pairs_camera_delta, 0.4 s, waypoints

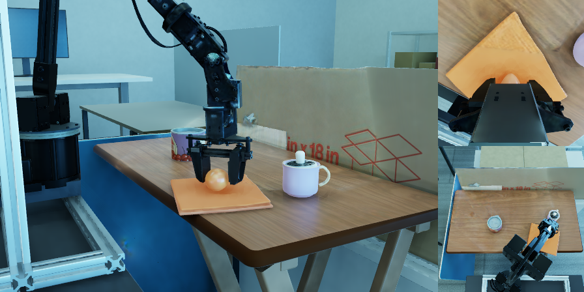R 0 40 638, 3 98 20, 91 5 -41, 43. Camera 197, 0 -98 -20

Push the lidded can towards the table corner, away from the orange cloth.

position x=+1 y=-9 z=-2 rotation rx=+0.0 ry=+0.2 rz=-0.1 grip=+2
